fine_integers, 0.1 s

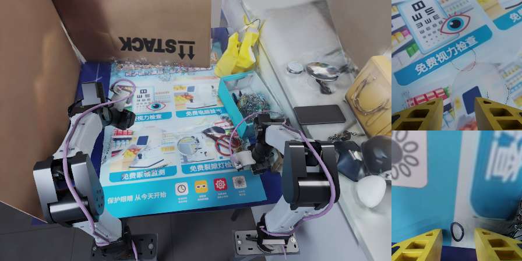R 264 -234 13, -1 4 -100, 98 21 0, 29. L 416 235 151, 59 -28 -76, -41 -91 1, 28. Camera -114 12 837, 56 -3 -83, -4 -100 1
26383,-23368,1280,-19512,-24207,-433,2863,41636,23454,15081,27450,-5889,10067,2750

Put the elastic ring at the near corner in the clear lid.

25979,-23501,985,-19459,-24137,-346,0,41646,23451,15076,27458,-5884,10077,2836
